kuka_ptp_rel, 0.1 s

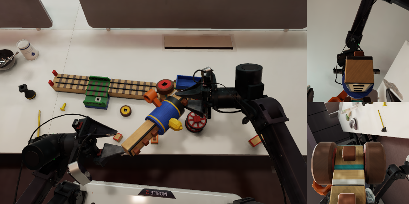R joints 18 82 83 -37 -65 72, 288 -50 347, 5 97 -25, -30 -23 -93, 31. L joints -13 39 28 50 70 38, 144 108 364, 5 -97 22, -30 -22 -93, 79. Camera 15 5 878, 43 4 -90, 8 -100 0

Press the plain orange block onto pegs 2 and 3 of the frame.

R: PTP_REL {A1 0.37, A2 0.31, A3 0.26, A4 0.11, A5 -0.55, A6 0.06}
R: GRIP(0.0)
L: GRIP(79.0)
